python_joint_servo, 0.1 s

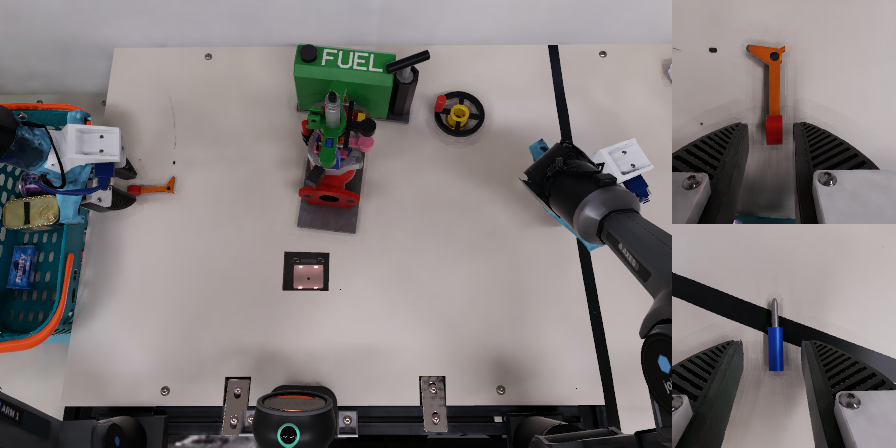R joints 5 103 -55 -42 46 104, 341 -366 28, 19 -47 -86, -92 -38 0, 38. L joints 17 115 -79 -23 65 115, 371 319 25, 3 -35 -94, -100 -8 -1, 30. Camera 106 -15 709, 28 1 -96, 0 -100 -1
right.servo_j([0.091, 1.800, -0.959, -0.741, 0.802, 1.821])
right.gripper.move(0.038)
left.servo_j([0.302, 2.014, -1.384, -0.398, 1.131, 2.008])
left.gripper.move(0.030)

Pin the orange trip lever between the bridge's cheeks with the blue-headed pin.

right.servo_j([0.081, 1.816, -0.936, -0.776, 0.765, 1.838])
right.gripper.move(0.037)
left.servo_j([0.296, 2.026, -1.359, -0.420, 1.107, 2.030])
left.gripper.move(0.029)
